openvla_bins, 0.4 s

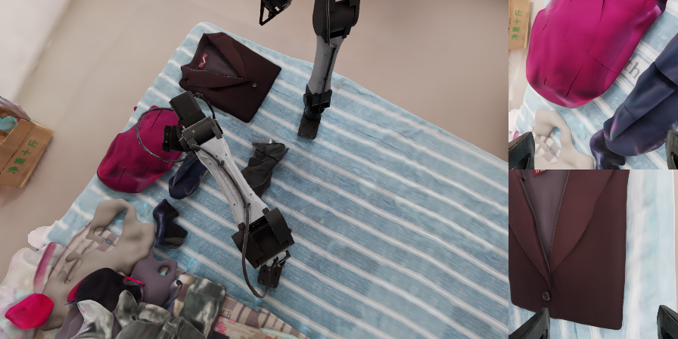R 45 -536 837, -49 35 80, 46 -67 58, 69. L -218 -72 706, -56 7 83, 83 9 55, 83. Camera 1073, 0 -21 -98

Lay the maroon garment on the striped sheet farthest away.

128 128 128 128 128 128 181 120 195 78 163 134 97 252
